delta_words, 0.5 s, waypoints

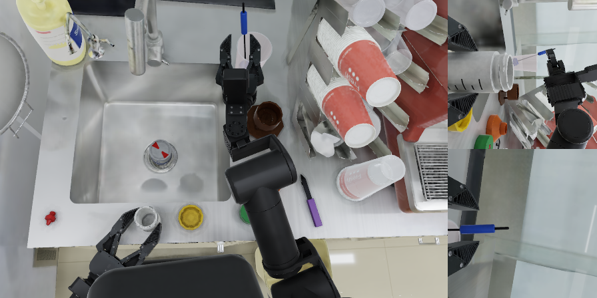R 127 681 467, 5 11 99, 98 -18 -3, 42. L -73 824 78, 59 -1 81, 81 0 -59, 54. Camera 1165, 12 95 29, 99 -12 0

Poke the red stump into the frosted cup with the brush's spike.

R right 11 down 4 away 7 cw 1 open 2 L right 2 down 2 tipaway 0 open 27
